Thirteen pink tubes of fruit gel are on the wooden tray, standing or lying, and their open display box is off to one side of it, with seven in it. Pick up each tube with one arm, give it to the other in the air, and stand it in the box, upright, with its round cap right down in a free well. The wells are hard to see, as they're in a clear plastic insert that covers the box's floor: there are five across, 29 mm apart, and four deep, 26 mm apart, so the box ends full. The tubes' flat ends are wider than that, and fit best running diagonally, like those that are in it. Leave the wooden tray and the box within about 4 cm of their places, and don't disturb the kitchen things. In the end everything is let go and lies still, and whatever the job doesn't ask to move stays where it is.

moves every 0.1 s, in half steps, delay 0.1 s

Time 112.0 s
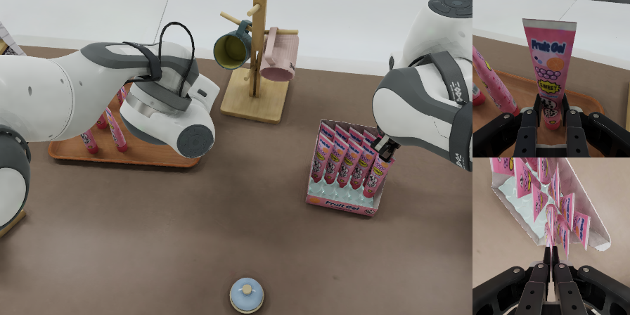C555 R573676370501600500575499567005e600577257 L461699441478549584597500525027e417598314

R498510496 L502510491
R500512497 L502510491
R500512497 L502510491
R500512497 L502510491
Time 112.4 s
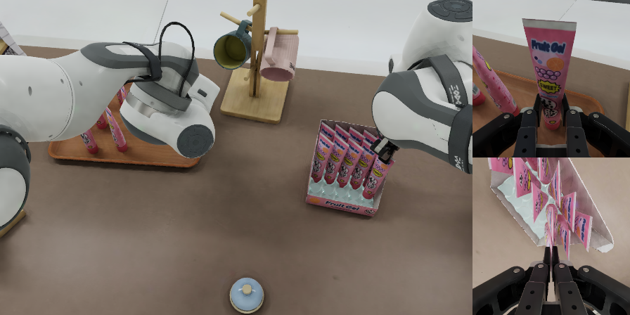C555 R573677370501600501575499567005e600577257 L461699441478549584597500525027e417598314

R499514499 L502510491
R499512499 L502510491
R499510499 L502510491
R500508500 L502510491
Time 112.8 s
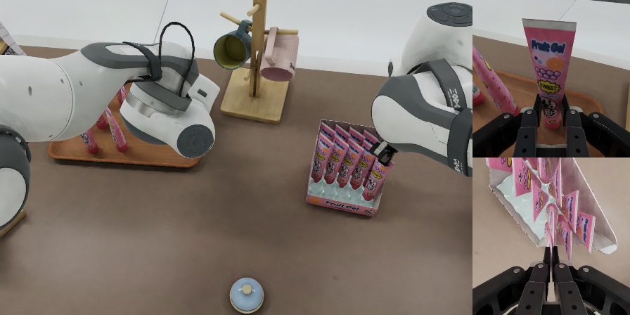C555 R573678370501600501575499567005e600577257 L461699441478549584597500525027e417598314

R499506501 L502510491
R499504501 L502510491
R499504501 L502510491
R499504501 L502510491
R499504501 L502510491
R499504501 L502510491
R499504501 L502510491
R499504501 L502510491
R499504501 L502510491
R499504501 L502510491
R499502501 L502510491
R499502501 L502510491
R499502501 L502510491
R499502501 L502510491
R499502501 L502510491
